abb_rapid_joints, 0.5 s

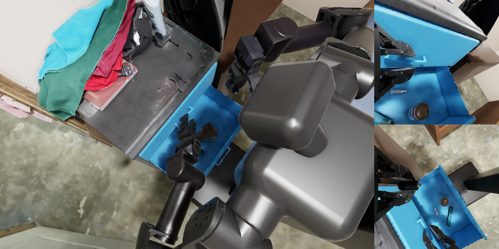R joints 8 -65 11 -148 33 -3 98, 219 -226 16, 0 0 -100, 53 85 0, 26. L joints -19 46 -74 -125 -19 37 -11, 309 -34 -121, 45 -61 -65, -82 0 -57, 30. Camera 135 201 835, 16 -21 -96, -79 -61 0
T_ROB_R: MoveAbsJ [7.9,-65.0,11.4,-148.1,32.8,-2.9,98.4], vmax, fine, tool0;
T_ROB_R: g_MoveTo 25.7;
T_ROB_L: MoveAbsJ [-19.0,46.0,-73.9,-124.9,-18.9,36.8,-11.1], vmax, fine, tool0;
T_ROB_L: g_MoveTo 30.3;

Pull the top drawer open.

T_ROB_R: g_MoveTo 0.0;
T_ROB_L: MoveAbsJ [-19.3,45.2,-73.7,-122.5,-18.5,35.2,-10.9], vmax, fine, tool0;
T_ROB_L: g_MoveTo 29.6;
